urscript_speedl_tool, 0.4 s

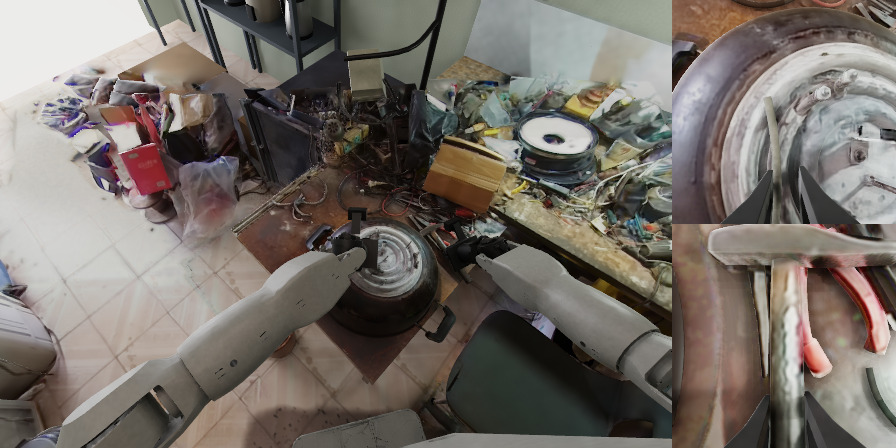R 326 910 456, -23 87 44, 89 0 46, 20. L 47 753 383, 19 87 46, 98 -13 -15, 16. Base. Head -12 58. Camera 915, -2 85 53, 100 2 0

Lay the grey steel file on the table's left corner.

speedl(in_tool([0.032, -0.016, -0.089, 0.07, -0.06, 0.07]), a=5) # right
rq_move(255) # right
speedl(in_tool([0.065, 0.000, -0.081, -0.17, 0.07, -0.15]), a=5) # left
rq_move(211) # left
set_base([0.000, 0.000, 0.000])
set_head([0.00, 0.00])
